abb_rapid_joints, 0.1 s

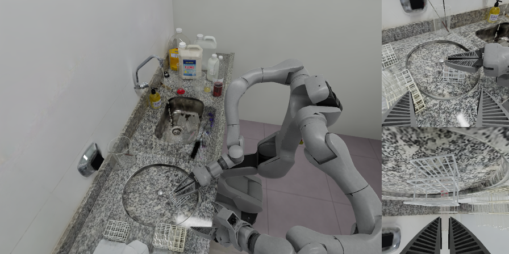R joints 1 14 -127 -91 -79 -28 60, 498 372 250, 74 61 -29, -64 77 0, 13. L joints 149 47 -80 -122 -45 42 -59, 360 467 319, 67 -38 -64, -50 -87 0, 118. Camera 360 724 1153, 13 -64 -75, -98 -20 0
T_ROB_R: MoveAbsJ [0.7,14.5,-126.7,-90.7,-78.7,-27.8,59.6], vmax, fine, tool0;
T_ROB_R: g_MoveTo 12.7;
T_ROB_L: MoveAbsJ [149.2,46.7,-79.7,-121.8,-44.8,42.3,-59.1], vmax, fine, tool0;
T_ROB_L: g_MoveTo 118.1;

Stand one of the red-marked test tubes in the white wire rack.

T_ROB_R: MoveAbsJ [-0.4,13.8,-126.1,-90.7,-79.5,-26.8,59.7], vmax, fine, tool0;
T_ROB_R: g_MoveTo 7.8;
T_ROB_L: g_MoveTo 120.0;
